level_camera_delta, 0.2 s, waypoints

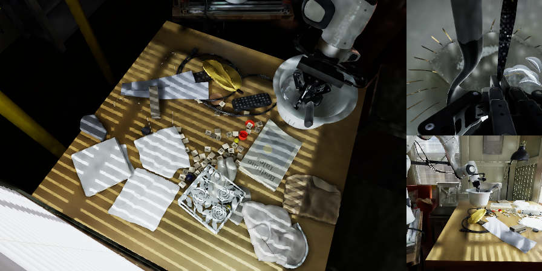R 341 737 518, -16 96 -23, -84 -1 54, 7. Camera 834, 0 89 45, 100 0 0

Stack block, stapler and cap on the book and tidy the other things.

R506511511500497498493
